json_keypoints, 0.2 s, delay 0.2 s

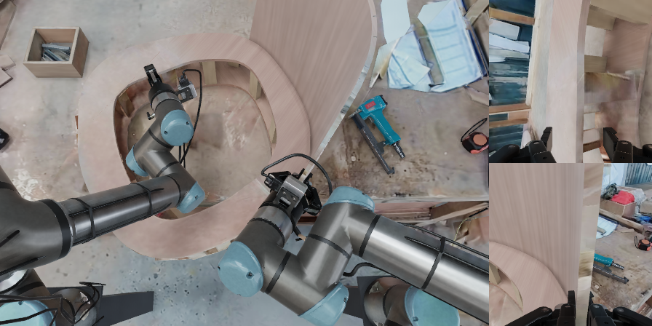R 297 -174 309, 67 -50 -55, -59 -81 2, 12. L 663 222 169, 80 35 -48, -44 -20 -87, 61. Camera 80 -16 999, 34 -3 -94, -3 -100 2
{"right": {"points": [216.7, -114.1, 374.7, 306.3, -161.4, 308.5, 287.3, -187.4, 309.0]}, "left": {"points": [566.9, 179.2, 227.1, 645.0, 213.5, 133.5, 680.7, 229.8, 204.3]}}

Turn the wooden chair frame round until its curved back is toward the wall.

{"right": {"points": [221.1, -110.6, 386.1, 307.2, -162.9, 320.0, 295.2, -179.2, 320.4]}, "left": {"points": [566.9, 179.1, 227.1, 644.9, 213.4, 133.3, 680.8, 229.9, 204.5]}}
